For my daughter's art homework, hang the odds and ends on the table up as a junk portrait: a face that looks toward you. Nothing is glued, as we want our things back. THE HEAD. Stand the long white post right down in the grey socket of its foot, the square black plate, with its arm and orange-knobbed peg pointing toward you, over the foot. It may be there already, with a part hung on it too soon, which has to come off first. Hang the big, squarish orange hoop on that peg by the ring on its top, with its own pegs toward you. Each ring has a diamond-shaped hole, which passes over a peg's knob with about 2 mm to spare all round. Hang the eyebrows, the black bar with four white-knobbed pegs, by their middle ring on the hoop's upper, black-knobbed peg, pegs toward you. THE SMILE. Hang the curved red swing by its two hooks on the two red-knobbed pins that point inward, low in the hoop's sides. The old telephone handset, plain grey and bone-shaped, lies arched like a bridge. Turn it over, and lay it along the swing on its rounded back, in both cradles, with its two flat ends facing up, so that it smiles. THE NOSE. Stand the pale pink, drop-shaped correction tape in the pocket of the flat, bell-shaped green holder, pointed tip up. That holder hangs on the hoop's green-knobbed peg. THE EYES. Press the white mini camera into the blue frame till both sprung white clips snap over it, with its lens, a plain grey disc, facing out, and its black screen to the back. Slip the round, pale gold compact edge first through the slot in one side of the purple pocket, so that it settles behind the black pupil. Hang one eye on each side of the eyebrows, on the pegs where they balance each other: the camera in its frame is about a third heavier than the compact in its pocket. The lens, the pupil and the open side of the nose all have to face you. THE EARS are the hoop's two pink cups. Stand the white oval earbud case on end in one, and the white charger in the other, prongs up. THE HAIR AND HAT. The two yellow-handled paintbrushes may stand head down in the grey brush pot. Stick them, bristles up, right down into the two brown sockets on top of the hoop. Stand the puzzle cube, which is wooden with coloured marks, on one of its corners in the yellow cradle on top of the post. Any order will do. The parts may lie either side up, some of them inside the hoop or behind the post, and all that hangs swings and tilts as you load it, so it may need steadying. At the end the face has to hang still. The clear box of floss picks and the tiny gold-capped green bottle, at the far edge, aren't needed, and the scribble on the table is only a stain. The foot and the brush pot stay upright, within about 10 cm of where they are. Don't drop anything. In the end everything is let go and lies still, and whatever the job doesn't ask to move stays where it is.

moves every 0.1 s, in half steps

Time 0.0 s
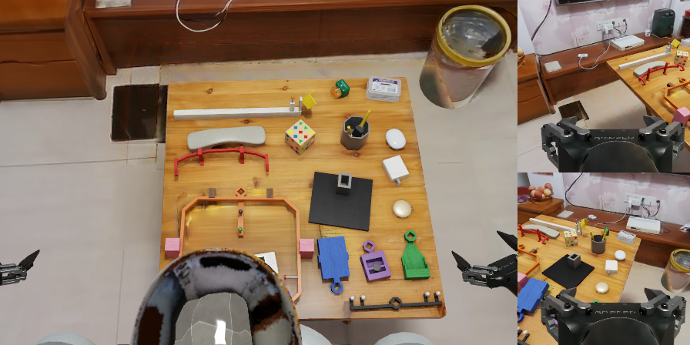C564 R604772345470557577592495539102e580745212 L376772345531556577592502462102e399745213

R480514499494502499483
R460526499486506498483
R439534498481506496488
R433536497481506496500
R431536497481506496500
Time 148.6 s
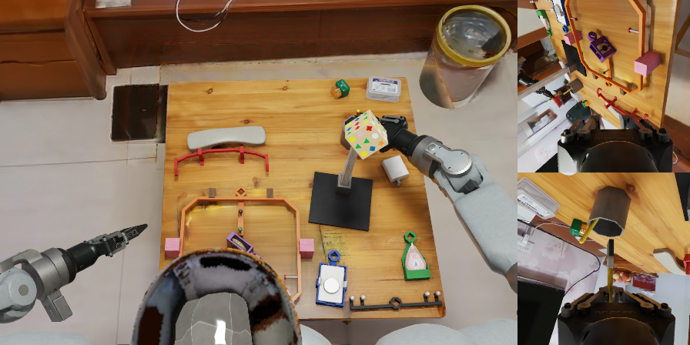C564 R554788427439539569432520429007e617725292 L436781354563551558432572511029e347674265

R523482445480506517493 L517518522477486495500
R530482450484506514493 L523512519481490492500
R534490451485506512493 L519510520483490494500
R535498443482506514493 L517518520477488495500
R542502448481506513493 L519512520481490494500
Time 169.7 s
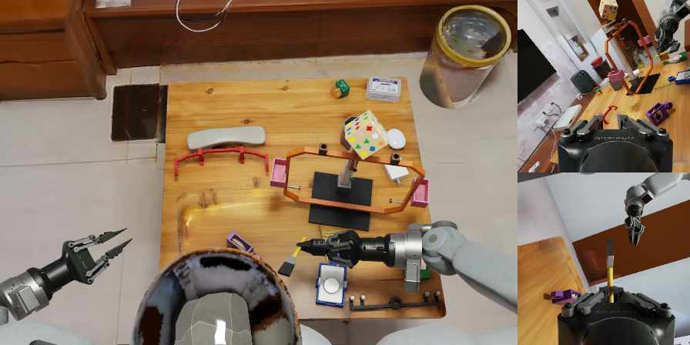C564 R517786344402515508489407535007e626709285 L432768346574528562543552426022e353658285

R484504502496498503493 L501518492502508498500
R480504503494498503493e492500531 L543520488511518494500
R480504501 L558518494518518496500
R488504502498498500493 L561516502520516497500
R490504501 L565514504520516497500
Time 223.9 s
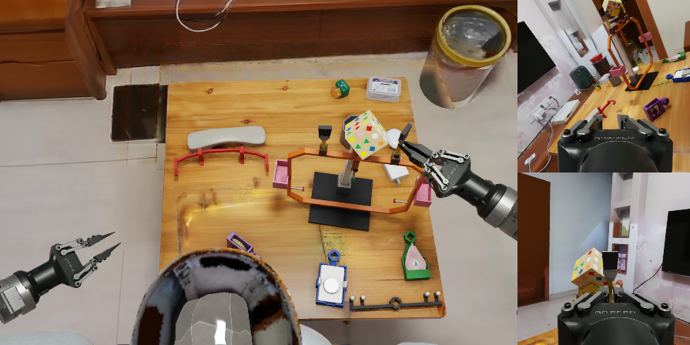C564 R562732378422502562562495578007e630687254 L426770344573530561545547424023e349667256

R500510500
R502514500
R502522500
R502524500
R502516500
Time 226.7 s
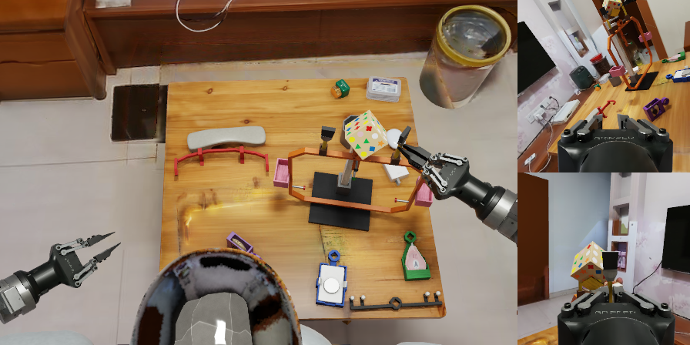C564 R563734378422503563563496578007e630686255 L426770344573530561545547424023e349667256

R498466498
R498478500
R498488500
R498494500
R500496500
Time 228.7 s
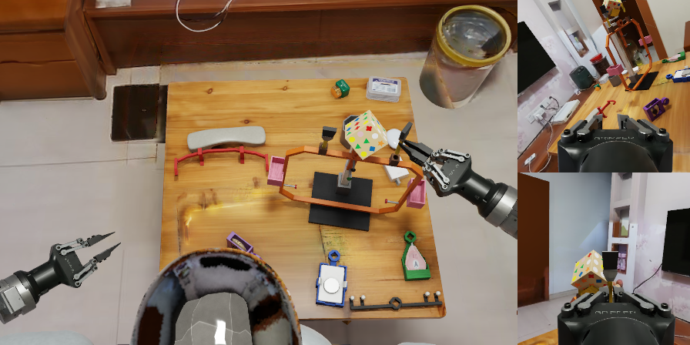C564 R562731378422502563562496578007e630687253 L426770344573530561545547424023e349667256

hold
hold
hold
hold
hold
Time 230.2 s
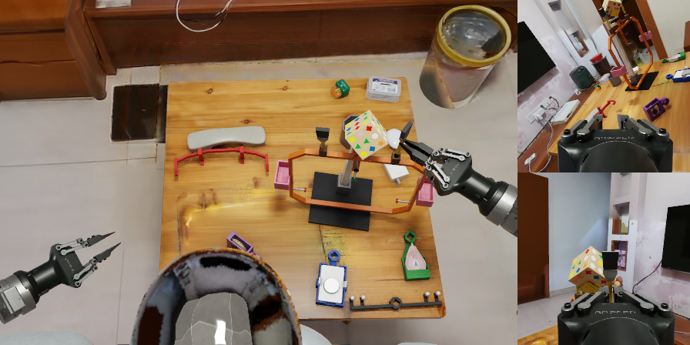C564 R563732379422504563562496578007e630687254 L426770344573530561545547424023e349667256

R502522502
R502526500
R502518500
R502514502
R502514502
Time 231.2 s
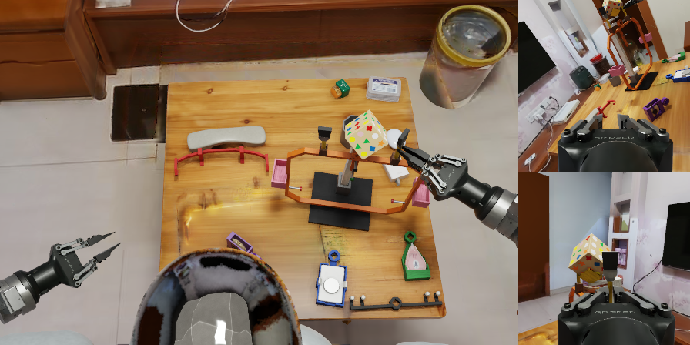C564 R563738379422504562562496578007e631686257 L426770344573530561545547424023e349667256

R502506502
R502506502
R502504502
R502504500
R502504500
R502504500
R502504500
R502504500
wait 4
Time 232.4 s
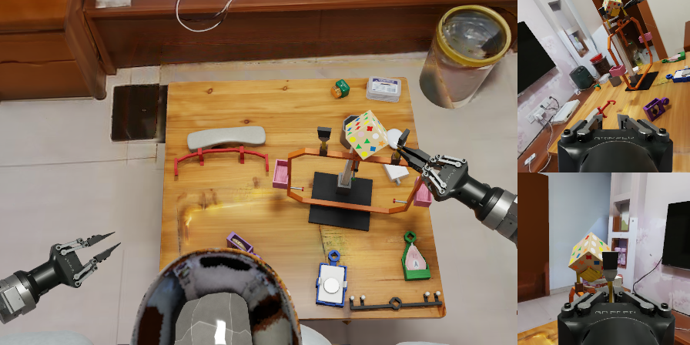C564 R564739379422505562562496578007e631686258 L426770344573530561545547424023e349667256

hold
hold
R502500500500500500517
R504500497500500500517
R502500498500500500514
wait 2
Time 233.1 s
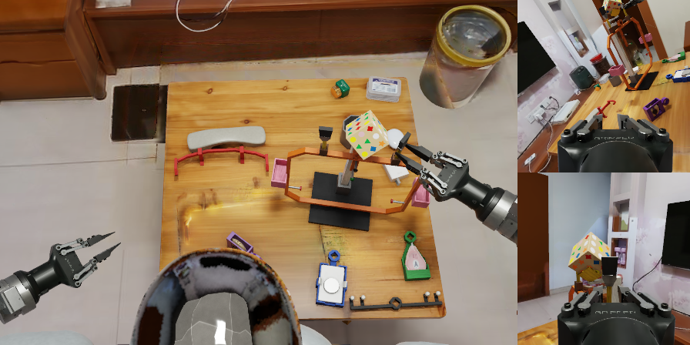C564 R564739379422505563562496578023e631686257 L426770344573530561545547424023e349667256

hold
hold
R515498488
R529498476
R538512467499498492500
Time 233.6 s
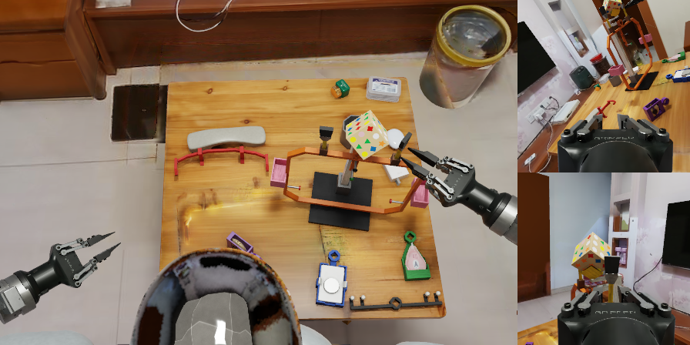C564 R567739376422505562562496578023e630686255 L426770344573530561545547424023e349667256

R536526463496496482500
R528540464490494473500
R518546465490490467500
R509546464492488467500
R507548465492490467500
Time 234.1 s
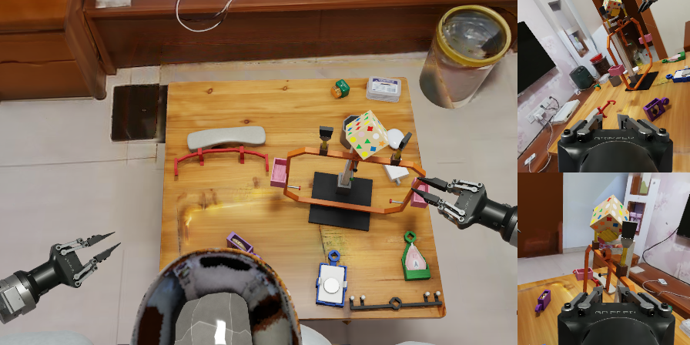C564 R573751366422530555554488583023e629686246 L426770344573530561545547424023e349667256

R507550465490490467500
R507548463490488467500
R507550463490488467500
R507550463490490467500e499486494
R505550461490488467500e500484498
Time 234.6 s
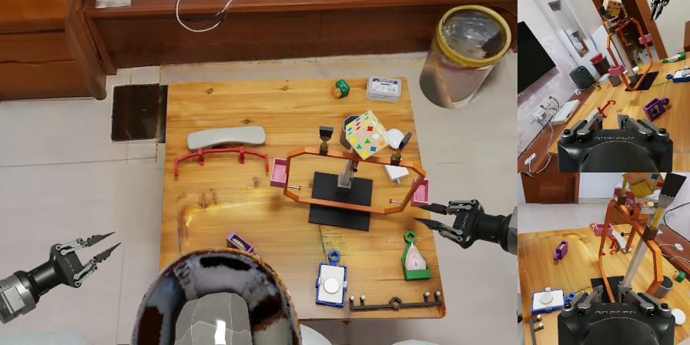C564 R577768355433561542540482590023e628685242 L426770344573530561545547424023e349667256

R505554461487488465500
R505554461487488465500
R503550461490488467500
R503552461490488467500
R501552464488488467500
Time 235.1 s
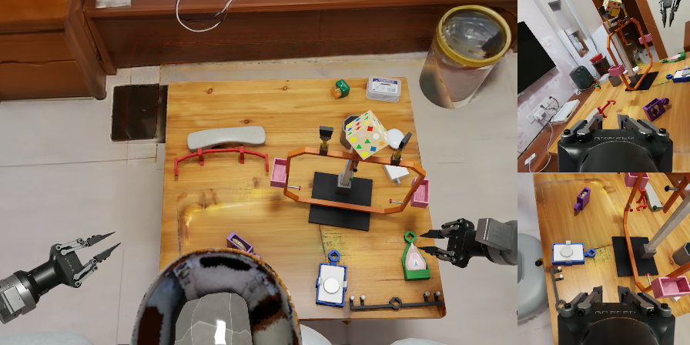C564 R581783345454584528525482595023e628683243 L426770344573530561545547424023e349667256

R499552464488486467500
R499552462488486467500
R501554460488488467500
R499554458488486467500
R499556458488486467500
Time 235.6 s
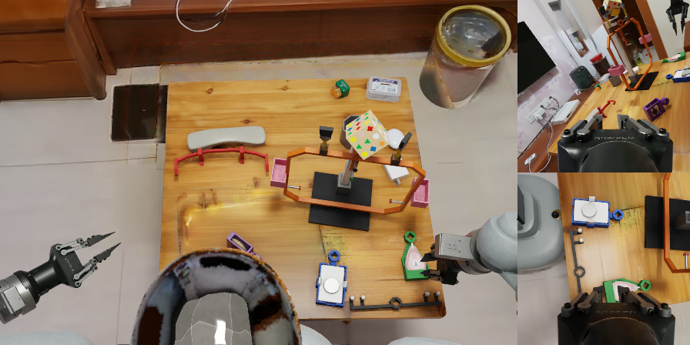C564 R584798335482597515510487599023e630684252 L426770344573530561545547424023e349667256

R499556458488486467500
R497550462488488471500
R496542466489490477500
R497534474491490481500
R494520485495494491500
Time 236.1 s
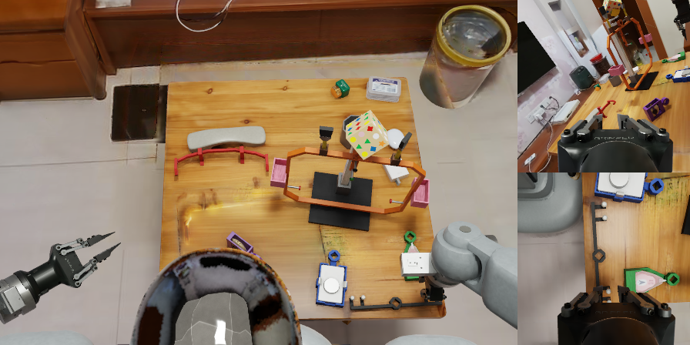C564 R586808328504600506500494600023e631687264 L426770344573530561545547424023e349667256

R494516487495496493500
R502518488496496488500
R498518486497494490500
R496514486495496493500
R497512490497498494500
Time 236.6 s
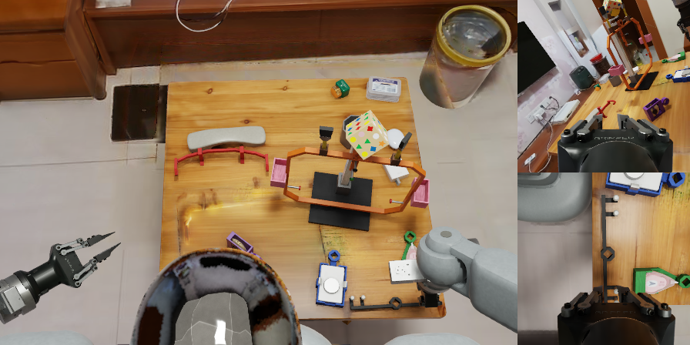C564 R586812325512599503497498600023e631689270 L426770344573530561545547424023e349667256

R497510496499496494500
R499510494497496494500
R497508492497498494500
R501510494497498494500e500520498
R502506498e499518494
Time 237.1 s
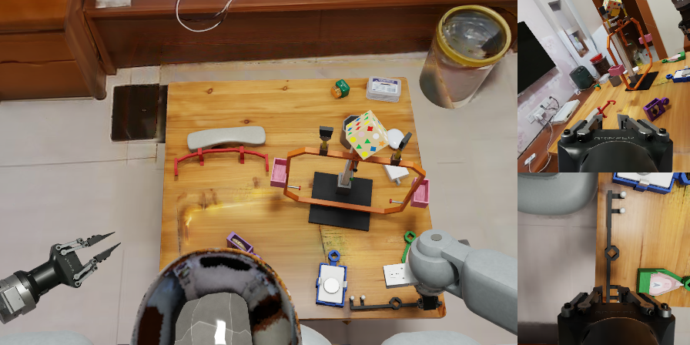C564 R587815323516599501494500600023e631691272 L426770344573530561545547424023e349667256

R496504497
hold
hold
hold
hold
R502516502500500500500
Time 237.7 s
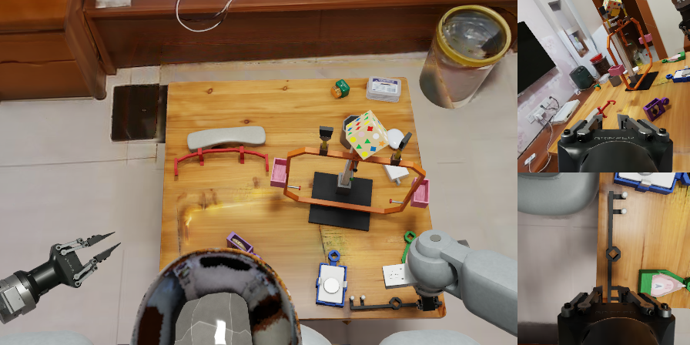C564 R587815323516599501494500600023e631692272 L426770344573530561545547424023e349667256

R504532501
R506540499
R506536497
R506530497500500498500
R504518497
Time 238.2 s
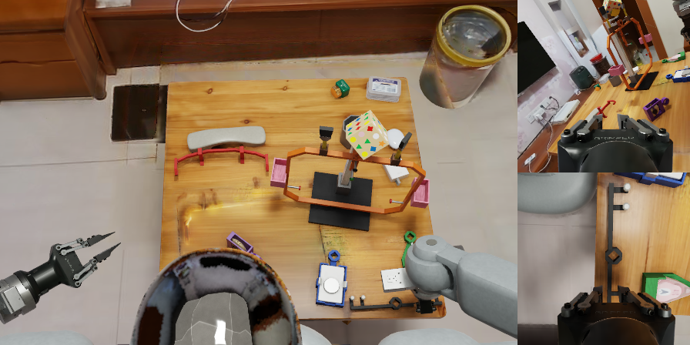C564 R588823323517599501494500600023e630696275 L426770344573530561545547424023e349667256

R502514500
R504514501
R504514501
R504514499
R502514500
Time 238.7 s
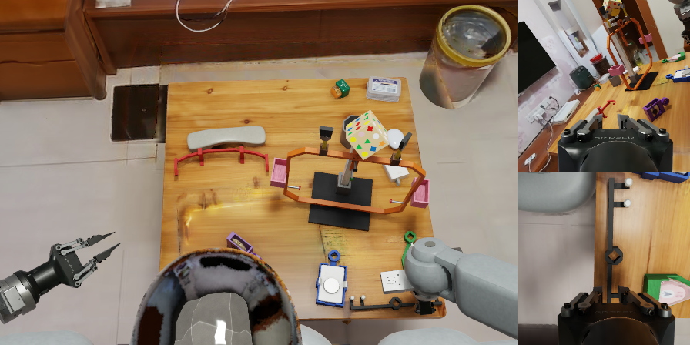C564 R589826324517599501494500600023e630697276 L426770344573530561545547424023e349667256

R502512498
R502512498
R500510500
R500506500
hold
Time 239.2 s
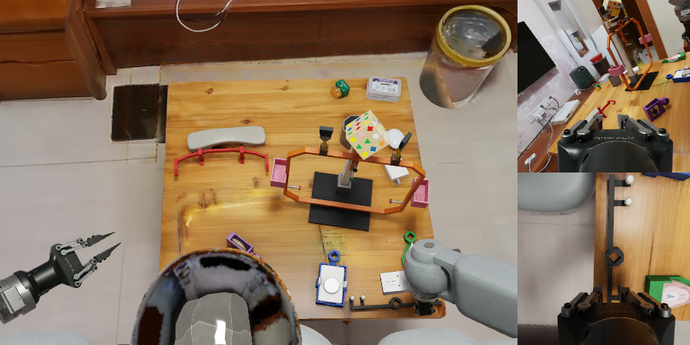C564 R589828324517599501494500600023e629698277 L426770344573530561545547424023e349667256

hold
hold
R500504498500500500476
R502506498500500500476
R500504498500500500486
R500504500500500500494
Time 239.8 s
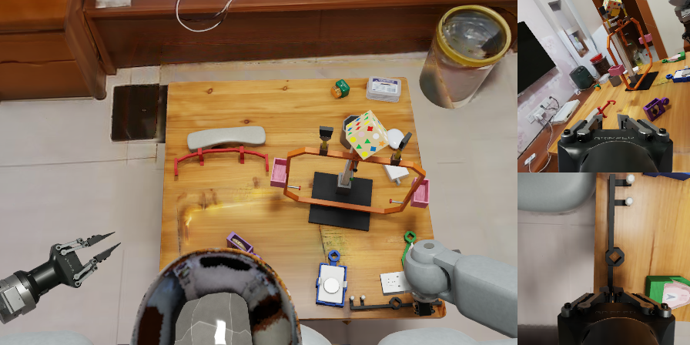C564 R589829323517599501494500600006e629698277 L426770344573530561545547424023e349667256

R500504500500500500494
R502504498500500500494
R502504498
R500504500
R500504500
R502504498
R502504498
R500504500
R500504500
R500504498
R502504498
R502482500
R502458500
R480434503495496509494
R460426503492492515494
R436426504489490524494
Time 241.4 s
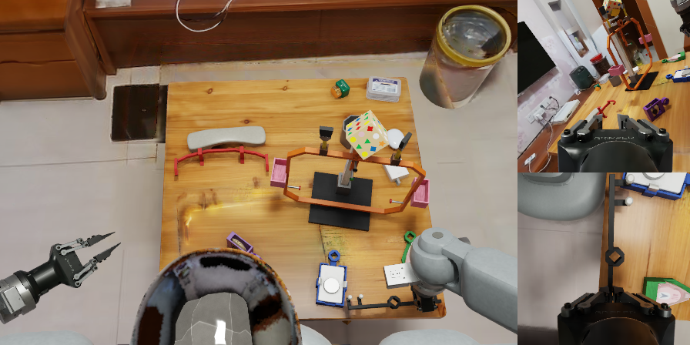C564 R583817321509599495490506599007e630694273 L426770344573530561545547424023e349667256

R417430497484490530494
R423442500487492526494
R436456500491494521494
R435464494490494519494
R455476498494496513494
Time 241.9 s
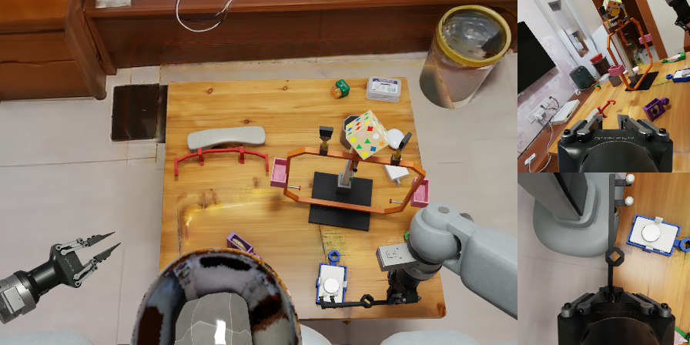C564 R566805319489598483482515597007e630693274 L426770344573530561545547424023e349667256

R453478496494498513494
R440476490492498517494
R432472491492498519494e497520508
R453480492496498513494e499518504
R452484488494500513494
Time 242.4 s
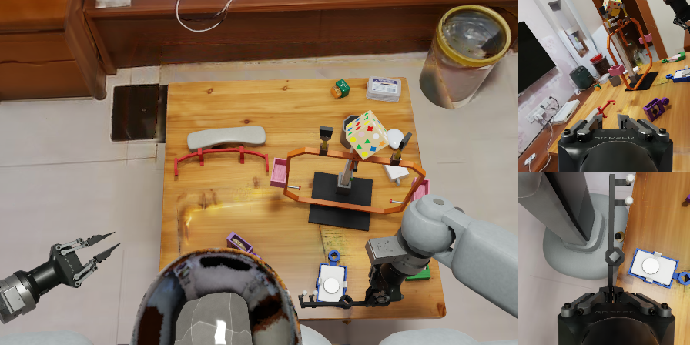C564 R552799316476594476480519596007e630696276 L426770344573530561545547424023e349667256

R439480482492500517494
R431480483492500517494
R452486488495500511494
R450486488496502513494
R439480484494504515494
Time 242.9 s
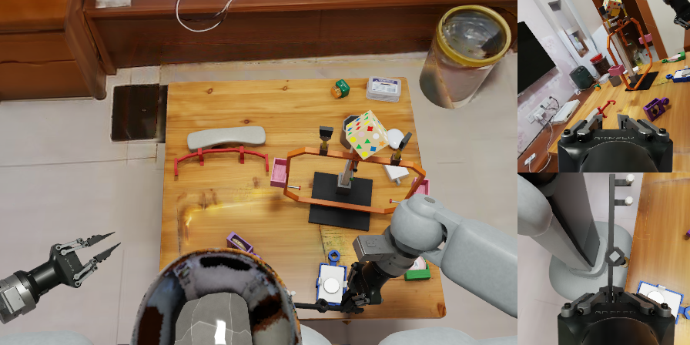C564 R539796313464589471479522595007e629699279 L426770344573530561545547424023e349667256

R431478479492502517494
R452484486496502513494
R454486488496504513494
R439478484494504515494
R431476479492504517494
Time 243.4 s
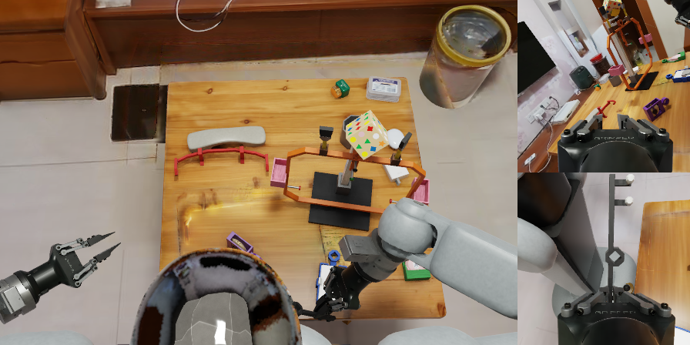C564 R523790308450581467479525594007e628702282 L426770344573530561545547424023e349667256

R452482486496504513494
R456480488495504511494
R442472485494506515494
R433470481492506519494
R456480486496504513494
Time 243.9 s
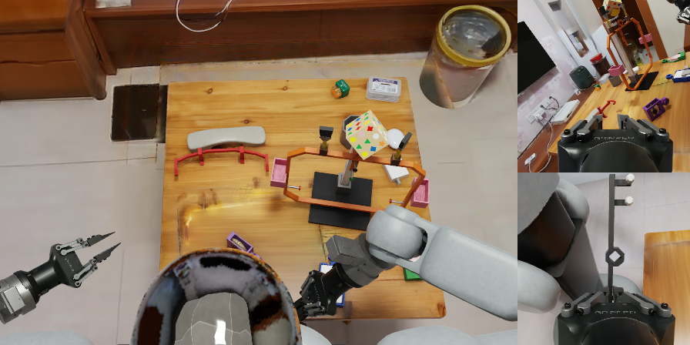C564 R509785305439571466481528594007e627706284 L426770344573530561545547424023e349667256

R440466486492508517494e494524499
R411444483487514526494e492534499
R401434481488516532494
R407430486488516532494
R418424491486518530494
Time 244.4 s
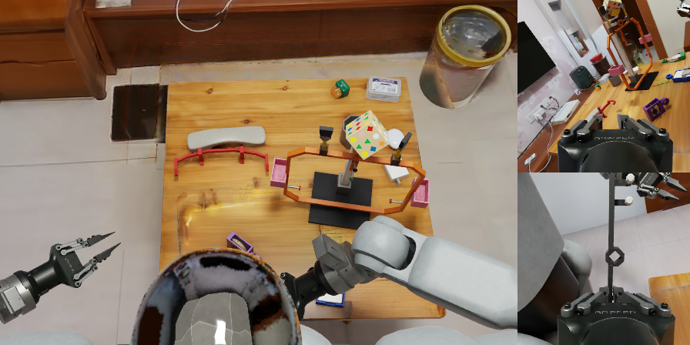C564 R487770302419550470487535593007e625712283 L426770344573530561545547424023e349667256

R423422498486518530494
R434422503486518530494
R442422508486520532494
R454424516486522530494
R462426519486522528494
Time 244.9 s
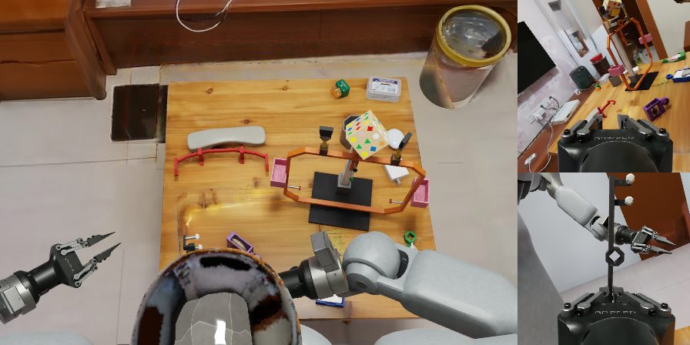C564 R472750306404522483495545589007e624716281 L426770344573530561545547424023e349667256

R473428524487522528494e497518474
R481430527486522528494e496518472
R490434532486522528494
R496440535486522528494
R507448539485524526494
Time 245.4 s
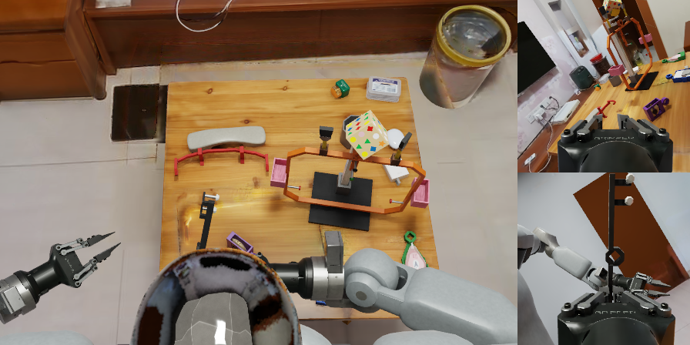C564 R469732315400495503500555583007e624719275 L426770344573530561545547424023e349667256

R513454541485526524494
R522460542485526524494
R528466541483524524494
R536476544483526524494
R542482543485526522494e500502468
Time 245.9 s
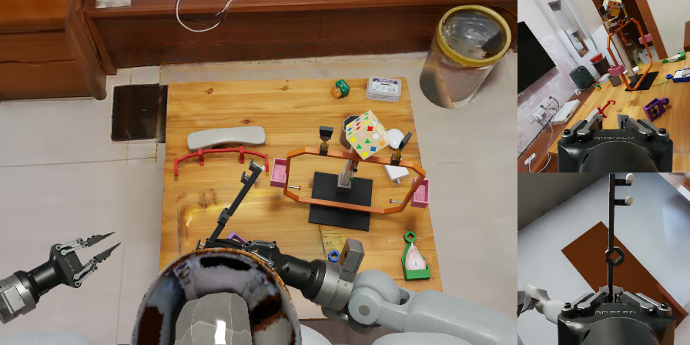C564 R476722327408474529505567574007e624719270 L426770344573530561545547424023e349667256

R548494544482526520494
R552496546483528522494
R556506543484526520494
R558512541484526518494
R538512525489516511494
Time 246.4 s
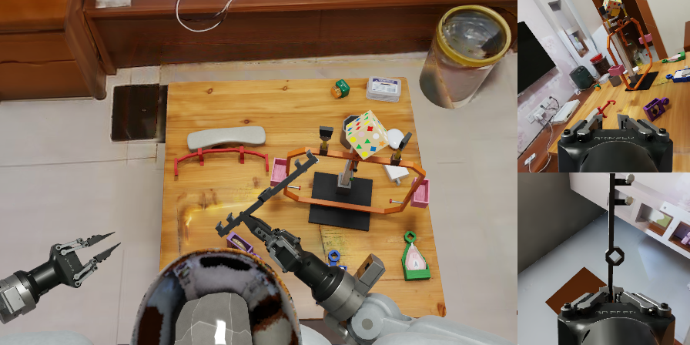C564 R489722338423465553507578562007e624719264 L426770344573530561545547424023e349667256

R537516521489514511494
R553518533486522514494e494512467
R540518525489518509494e491516463
R541520523489518511494
R553526531486522514494
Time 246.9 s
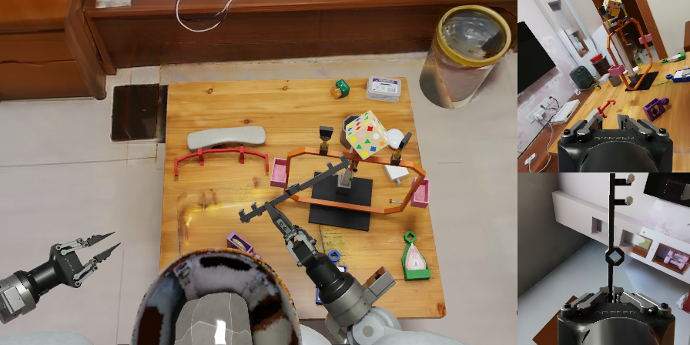C564 R501727346439464570508586551007e623722257 L426770344573530561545547424023e349667256

R544526525487518512494
R544526525489516511494e484520458
R550532530487520512494e479526446
R550534528487520510494
R546534526487520510494
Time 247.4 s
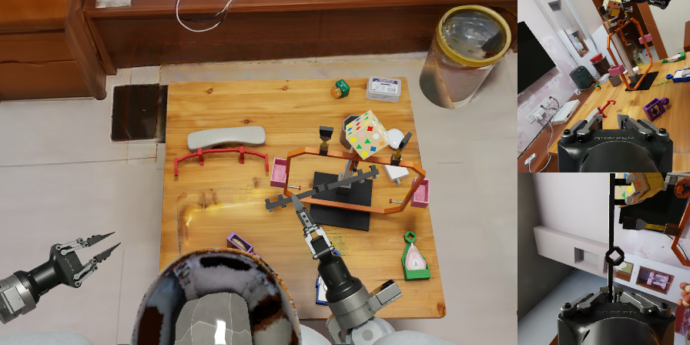C564 R513735353455467583506592539007e619726248 L426770344573530561545547424023e349667256

R548540530485522510494e471528451
R542538527485518510494e466532442
R542540529485520508494
R543544535483522508494
R539542533485520508494e454538456
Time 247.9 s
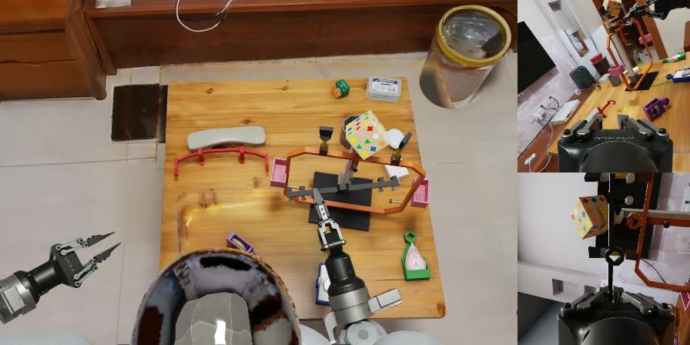C564 R524746361474478594504597524007e611734239 L426770344573530561545547424023e349667256

R533542538485518508494e443546449
R536546542483520508494
R529540541487518506494
R515520524492512503494e450534470
R509514523494508503494e443534465
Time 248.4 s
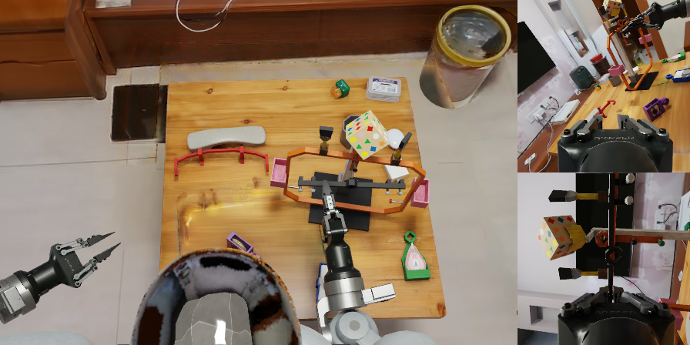C564 R530755369487488598503599513007e600743232 L426770344573530561545547424023e349667256

R513520524493510505494
R514518526492510503494
R509512523494508503494e454528486
R504506518496504503494e447526477
R508510513496506503494
